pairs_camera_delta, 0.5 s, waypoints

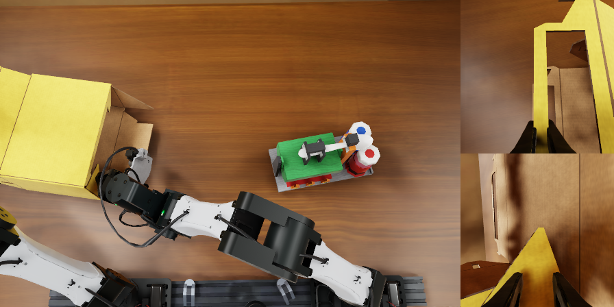R -289 58 894, -74 -28 61, 51 37 78, 23. L -567 -91 837, 9 -43 90, 99 14 -3, 9. Camera 917, 0 -31 -95

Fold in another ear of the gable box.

R: position x=+69 y=-31 z=-13 rotation rx=+1.5 ry=-2.0 rz=-1.0 grip=+1 | L: position x=+2 y=+1 z=+3 rotation rx=-0.3 ry=+0.2 rz=-0.1 grip=-9
